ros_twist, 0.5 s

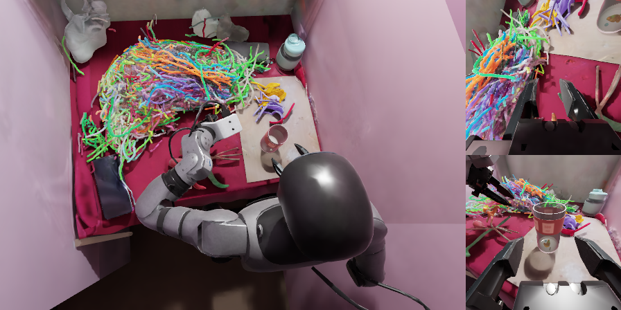R 190 -96 85, 88 43 -19, 44 -90 -1, 80. L 297 93 101, 54 -42 -72, -84 -33 -44, 31. Camera 29 187 852, 22 -16 -96, -14 -98 13

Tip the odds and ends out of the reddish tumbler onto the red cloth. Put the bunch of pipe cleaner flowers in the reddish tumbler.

right_twist: {linear: {x: 0.000, y: 0.000, z: 0.000}, angular: {x: 0.00, y: 0.00, z: 0.00}}
right_gripper: {position: 0.080}
left_twist: {linear: {x: 0.000, y: 0.001, z: 0.000}, angular: {x: 1.16, y: -0.89, z: -1.45}}
left_gripper: {position: 0.030}
